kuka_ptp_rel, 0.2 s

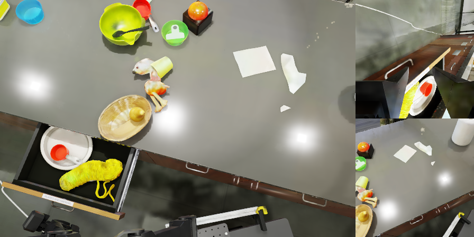R joints 81 119 83 -16 20 -64, 142 509 5, 43 53 -73, 51 53 68, 41. Camera 144 11 1011, 27 -6 -96, -22 -98 0

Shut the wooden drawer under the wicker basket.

PTP_REL {A1 1.43, A2 4.92, A3 -4.16, A4 8.46, A5 2.44, A6 -5.32}
GRIP(30.5)
